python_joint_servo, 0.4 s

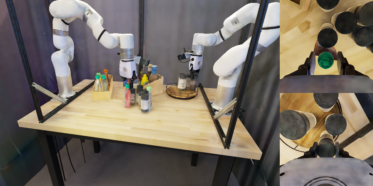R joints -43 -38 -11 17 -10 54 -5, 208 -380 142, 0 -1 -100, 77 -64 0, 42. L joints 8 9 -18 61 4 51 -72, -81 51 147, 0 0 -100, -50 -87 0, 43. Camera -1010 -186 502, 91 16 -39, 17 -98 0
right.servo_j([-0.742, -0.655, -0.188, 0.298, -0.172, 0.936, -0.090])
right.gripper.move(0.042)
left.servo_j([0.135, 0.166, -0.321, 1.067, 0.073, 0.894, -1.253])
left.gripper.move(0.043)

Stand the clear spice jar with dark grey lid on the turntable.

right.servo_j([-0.743, -0.643, -0.194, 0.286, -0.174, 0.905, -0.093])
right.gripper.move(0.055)
left.servo_j([0.136, 0.169, -0.320, 1.067, 0.066, 0.891, -1.254])
left.gripper.move(0.000)
